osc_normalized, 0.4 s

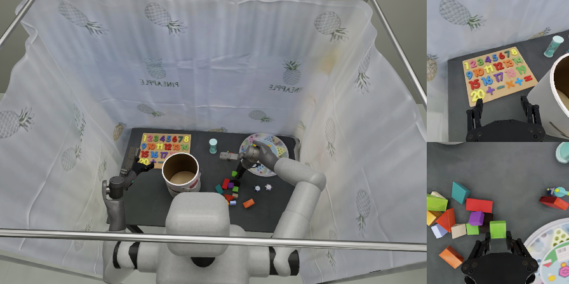R 484 -138 78, 4 25 -97, 99 -16 0, 29. L 471 329 211, 79 -20 -58, -25 -97 -1, 72. Camera -121 -33 1366, 53 2 -85, 4 -100 0

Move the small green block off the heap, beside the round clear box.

[0.111, -0.202, -0.139, 0.007, 0.007, -0.237, 0.59, 0.000, 0.000, 0.000, 0.000, 0.000, 0.000, -1.00]
